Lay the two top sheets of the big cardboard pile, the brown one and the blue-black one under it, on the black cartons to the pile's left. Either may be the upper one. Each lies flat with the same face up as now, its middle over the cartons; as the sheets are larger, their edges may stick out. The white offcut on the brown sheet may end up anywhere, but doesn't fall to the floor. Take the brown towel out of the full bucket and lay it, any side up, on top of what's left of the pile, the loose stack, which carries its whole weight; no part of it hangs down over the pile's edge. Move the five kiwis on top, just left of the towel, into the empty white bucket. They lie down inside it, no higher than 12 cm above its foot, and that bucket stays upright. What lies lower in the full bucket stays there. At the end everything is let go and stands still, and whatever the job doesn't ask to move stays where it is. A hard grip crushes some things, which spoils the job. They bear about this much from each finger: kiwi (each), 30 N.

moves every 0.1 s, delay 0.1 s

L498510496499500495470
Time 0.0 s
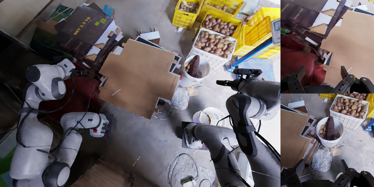C574 R639675322502587550600502493088e612631172 L382676342502588548600502492088e388631191

L495520491498501490470
L491539482497501479472
L490553475497503471482
L490561470497503466491
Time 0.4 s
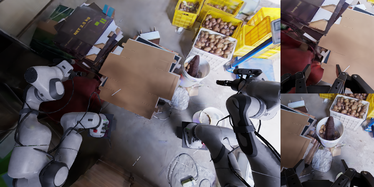C574 R639675322502587550600502493088e612631172 L378685339514588544599488493058e385632190

L491564468498504464500
L493562468498504463500
L493561469498503463500
L492561470496503463500
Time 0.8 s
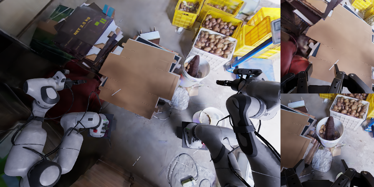C574 R639675322502587550600502493088e612631172 L374705329546578541588453492057e379634189

L489563471495503464500
L487568473494504464500
L484572476493505465500
L482577479492506466500e395478589
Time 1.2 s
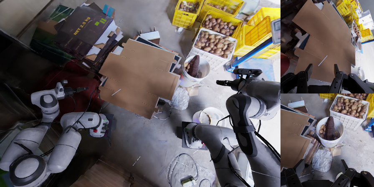C574 R639675322502587550600502493088e612631172 L374721322570559541567426491058e369631195

L480583481491507467500e383506587
L480586484491507468500e381539576
L483589485492506467500e385572562
L487592488493505466500e394599549
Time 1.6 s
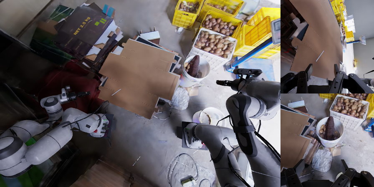C574 R639675322502587550600502493088e612631172 L370742317586537535542409495058e340634213

L493594491494505465500e405622539
L499595495495505465500e420639531
L504591501497504465500
L505563506499503474500
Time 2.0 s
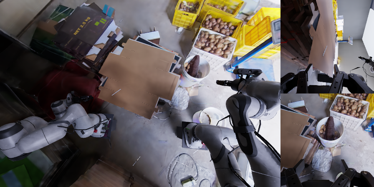C574 R639675322502587550600502493088e612631172 L368768313594514531515401501058e319657223

L502537507500502483500
L498515505500502491500
L494502500500503496500
L493498495499503498500
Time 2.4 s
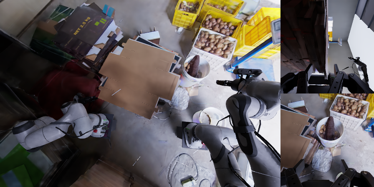C574 R639675322502587550600502493088e612631172 L370777316595501532501400499058e313677226

L494497495499504499500
L497498497499503499500
hold
hold
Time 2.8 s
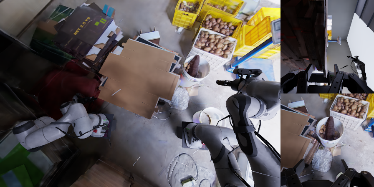C574 R639675322502587550600502493088e612631172 L368777315595500530500400500058e312678226

L502501500
L502501500
hold
hold
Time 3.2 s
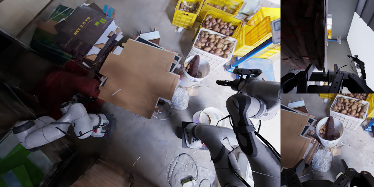C574 R639675322502587550600502493088e612631172 L368777315596500529500400500058e312678227

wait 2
L508501502
L515501505
L529501509
L541502512
L546503514
L546503514
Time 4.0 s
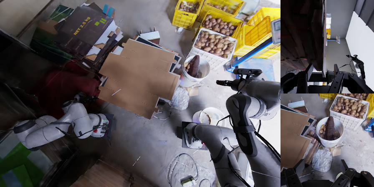C574 R639675322502587550600502493088e612631172 L377776317596498528498400499058e312680227

L538503511
L530504509499498503500e501506496
L518504505499498503460e502504495
L510503503499498502460
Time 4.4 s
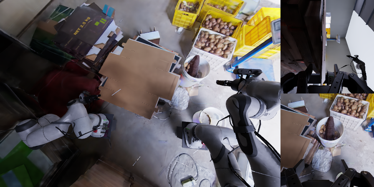C574 R639675322502587550600502493088e612631172 L386776320596498527498400499055e311682229

L504502503499497502460
L502502503499497502460
L502502503499497502463
L502502503499497502473
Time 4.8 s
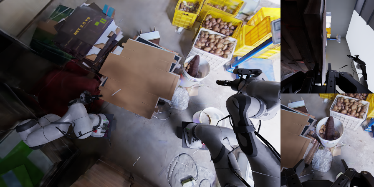C574 R639675322502587550600502493088e612631172 L387776320596498527498400499022e311683228

L502501502499497502482
L502500501500498501491
L502499501500499501494
L502499500500500500495
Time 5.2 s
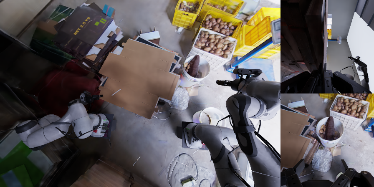C574 R639675322502587550600502493088e612631172 L387777321596499529499400500005e312683227

L502499500500500500495
L502499500
L502499500
hold
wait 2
